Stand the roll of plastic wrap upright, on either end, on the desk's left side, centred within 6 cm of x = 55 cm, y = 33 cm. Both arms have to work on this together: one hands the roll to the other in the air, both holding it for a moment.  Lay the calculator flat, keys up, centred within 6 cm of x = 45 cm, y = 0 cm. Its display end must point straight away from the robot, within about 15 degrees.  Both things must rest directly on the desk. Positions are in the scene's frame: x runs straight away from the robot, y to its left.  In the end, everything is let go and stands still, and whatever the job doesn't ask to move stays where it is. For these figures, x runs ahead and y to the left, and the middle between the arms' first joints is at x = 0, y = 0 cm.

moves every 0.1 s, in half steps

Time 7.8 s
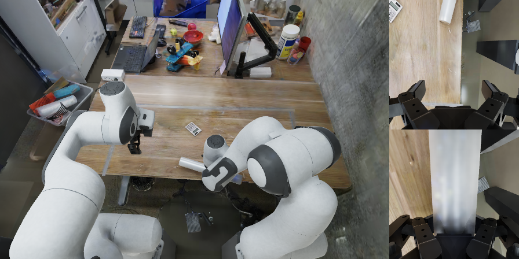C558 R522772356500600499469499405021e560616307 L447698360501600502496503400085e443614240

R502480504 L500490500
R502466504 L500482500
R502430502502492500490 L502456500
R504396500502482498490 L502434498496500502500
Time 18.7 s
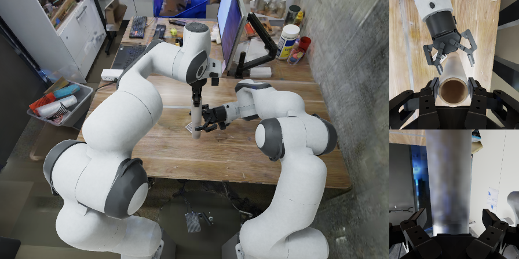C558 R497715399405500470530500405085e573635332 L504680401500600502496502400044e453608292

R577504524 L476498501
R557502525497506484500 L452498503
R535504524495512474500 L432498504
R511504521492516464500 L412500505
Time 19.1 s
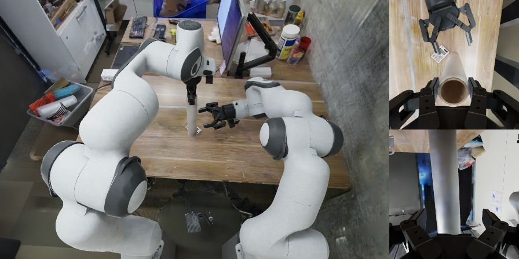C558 R508716404403506475525495403085e576634331 L498679404500600502498502400044e452608292

R497502518492518456500 L402502501
R492498504494514462500 L422504494494504500490
R490498499494516460500 L425504492494504500490
R492502498492518458500 L425504492496504500490
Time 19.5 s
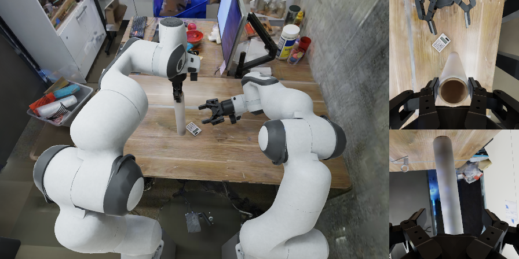C558 R506716409404522483515487402085e573628326 L484679407499600502498502400044e450608291

R498506496494516464500 L441504491
R498506498494518464500 L432506494
R498506502492520460500 L424506496
R500508500494516466500 L436506495
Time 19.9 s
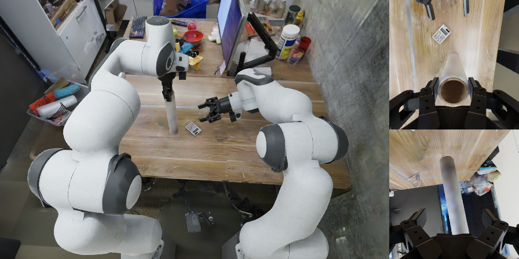C558 R505716411408538490503481402085e570623320 L473679408499600502498502400044e449608290

R498504500494516464500 L428506498
R498504502492518460500 L422506498
R502504502494516466500 L436506497
R500502502494518464500 L430506498
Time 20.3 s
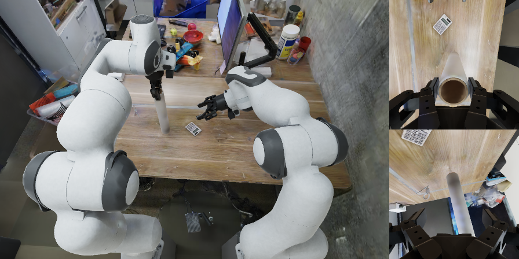C558 R503717414415553495491477403085e566620315 L462679410499600501498501400044e447608290

R500502504492520462500 L424506500
R504504502494516468500 L438506497
R500502504494518466500 L430512502
R502504506492518462500 L426520504
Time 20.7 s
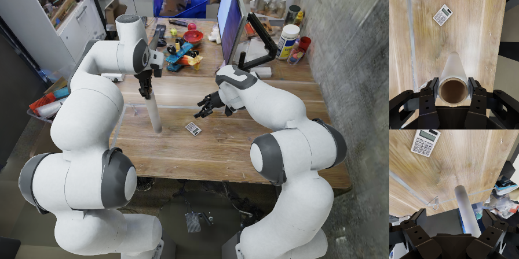C558 R502717416425566500479476405085e564618312 L451679411499600501498501400044e446608290

R504504504494516466500 L438520503
R498506506494516466500 L432532508
R499510512494518466500 L429542512
R501512514494518468500 L437546515
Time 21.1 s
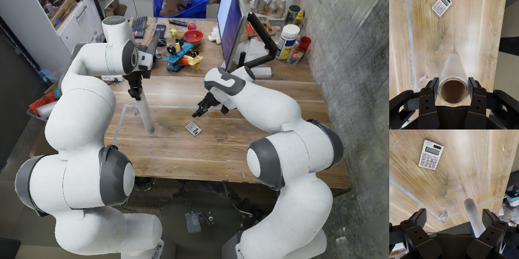C558 R502719417438578503466476409085e561618310 L441681411499600501498501400044e445608290

R497538518494518466500 L441554517
R497564522494518464500 L445558517
R497568522494516470500 L459550516
R493586526494516468500 L471548514
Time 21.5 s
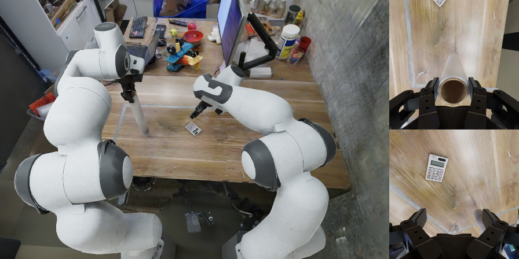C558 R501724418452588505454479413085e557619311 L433687412500600501498501400044e443608293

R494598530494516466500 L481544511
R494592534494516468500 L488538509
R490596535494516466500 L492532506
R492600536494518464500 L494526506
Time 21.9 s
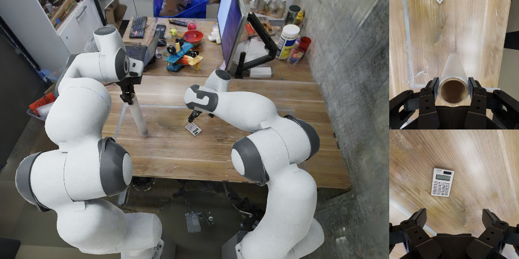C558 R501737419468595504444484419085e552623317 L431690413500600501498501400044e443608294

R494590536494516468500 L494522506
R494594534494516466500 L494520506
R496598532494516464500 L494518506
R497588528496516468500 L494518506
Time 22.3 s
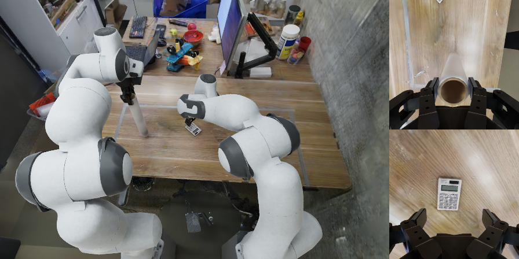C558 R500750422484599502434491425085e544631322 L431691413500600501498501400044e443608294

R499588522494512470500 L496518506
R501580518497510474500 L496518506
R505572518497508478500 L496516506
R505562516497506482500 L496512504
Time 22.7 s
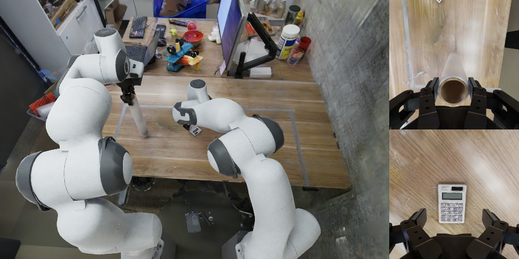C558 R499761422494600501429496429085e538638326 L431692413500600501498501400044e443609294

R505542514497504486500 L496510504
R505536514499502490500 L496508504
R505530514500500492500 L496508504
R505528512500498492500 L496508504
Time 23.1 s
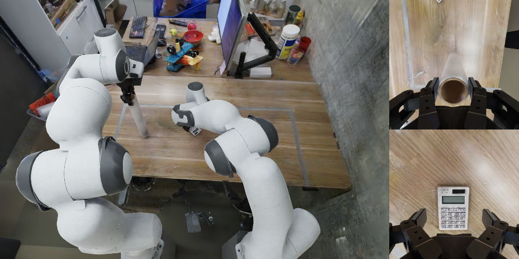C558 R499765423497600500428497431085e536641328 L431692413500600501497501400044e443609295

R505530510502498494500 L496508504
R503530510502498494500 L496508504
R503530510502498494500 L496508504
R501530512 L498506502
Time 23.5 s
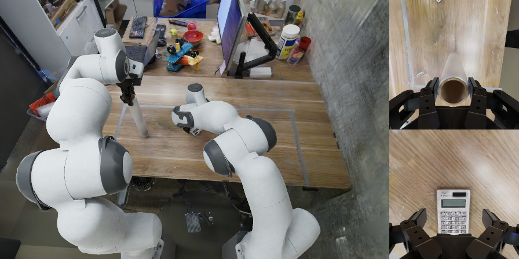C558 R500768422498600498428497431085e535643329 L431692413500600501496501400044e443609295

R501526514 L498504502
R499520514
R499516514
R499512514
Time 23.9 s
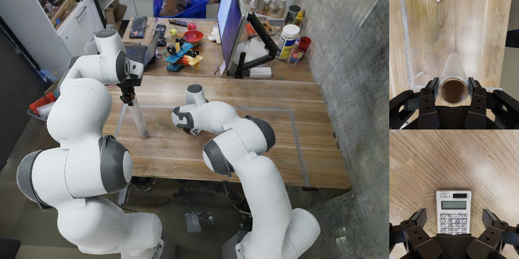C558 R500770423498600498428498430085e535644329 L430693413500600500496500400044e443609295

R499512514
R501512512
R501512512
R503510510
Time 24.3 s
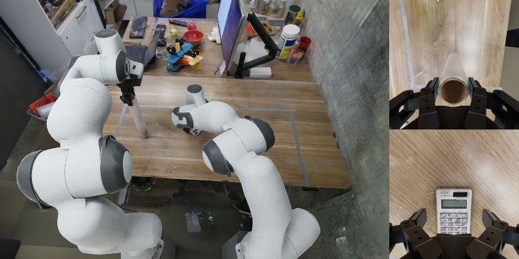C558 R500770423498600499428498430085e535644330 L430693413499600500496500400044e443609295

R503508510
R502508508
R502508508
R502508508
R502508508
R502508508
R502506508
R500506506
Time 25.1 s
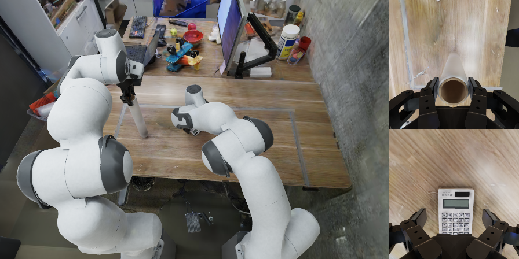C558 R500771424500600500429499430085e534645330 L430693413499600500496500400044e443609295

R500502504
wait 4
L502504498
R500500500 L502508498
R500500498 L502516498
L500524498
L500532498
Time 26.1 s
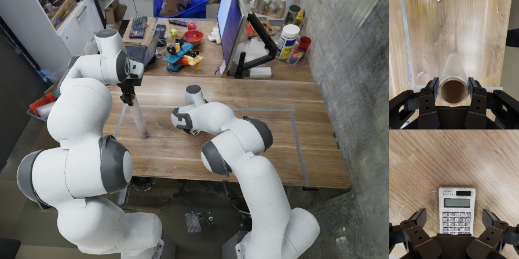C558 R500771424500600500429500430085e534646330 L431693413499600501496501400044e443609295

L500536498
L500532498
L500526498
R502500500500500500460 L500518498500500500540
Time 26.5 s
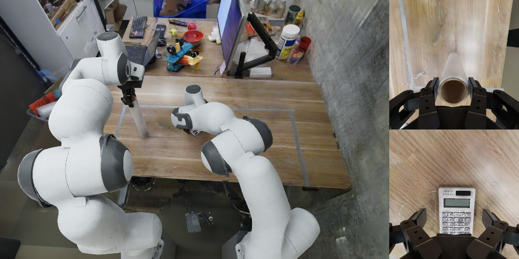C558 R500771424500600500429500430084e534646330 L430696414499600500496500400044e443609296

R502500500500500500460 L500514498500500500540
R502500500500500500460 L500514498500500500540
R500500498500500500460 L500514498500500500535
R500500498500500500460 L500514496498500500524
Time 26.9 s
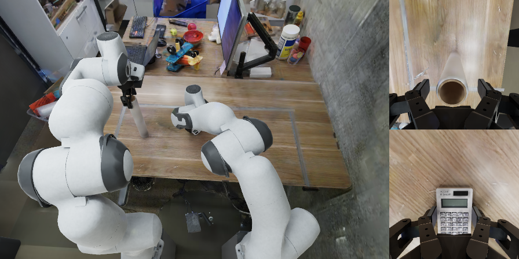C558 R500771424500600500429500430052e534646330 L430696414499600501496501400079e443609296

R502502498500500500460 L500514496498500500512
R502502498500500500460 L502514496
L502514496
L502514496
L500514496
L500514496
L500514496
L500514496
R502492498 L500498496
R502482498 L500480496
